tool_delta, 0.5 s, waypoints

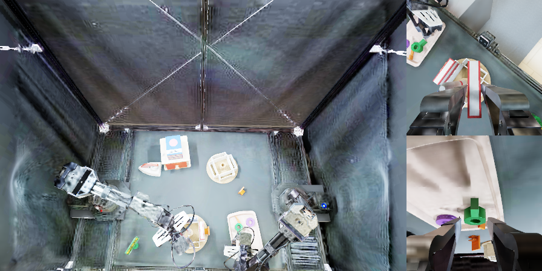R 195 1203 39, 9 77 63, -99 -1 15, 30. L -74 1023 48, 30 91 -28, -76 6 -65, 18. Camera 1256, 2 90 44, 100 -2 0

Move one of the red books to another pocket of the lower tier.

R500500500500500500499 L471512510479499538482
